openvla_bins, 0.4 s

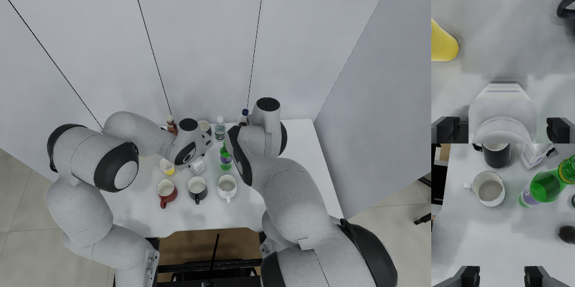R 165 28 961, 3 52 85, -19 -83 52, 39. L -94 77 1137, 2 53 85, 73 -59 35, 78. Camera 1105, -2 -53 -85

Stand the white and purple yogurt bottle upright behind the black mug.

104 135 126 126 125 123 158 123 108 95 128 128 129 254
